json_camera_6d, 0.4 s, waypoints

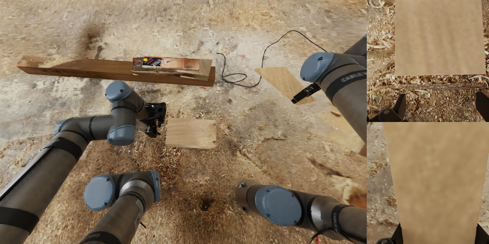R 534 -110 640, 2 37 93, 88 -44 15, 83. L -116 20 704, 28 37 88, -8 93 -37, 87. Camera 769, -2 -37 -93
{"right": {"position": [0.534, -0.110, 0.640], "rotation": [-0.469, -0.818, 0.334, 0.883, -0.444, 0.152], "gripper": 0.083}, "left": {"position": [-0.116, 0.020, 0.704], "rotation": [0.957, -0.036, -0.289, -0.076, 0.927, -0.368], "gripper": 0.087}}

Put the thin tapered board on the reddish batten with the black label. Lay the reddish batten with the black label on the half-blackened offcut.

{"right": {"position": [0.528, -0.120, 0.643], "rotation": [-0.486, -0.809, 0.331, 0.874, -0.460, 0.159], "gripper": 0.043}, "left": {"position": [-0.116, 0.025, 0.705], "rotation": [0.956, -0.038, -0.292, -0.077, 0.926, -0.370], "gripper": 0.088}}
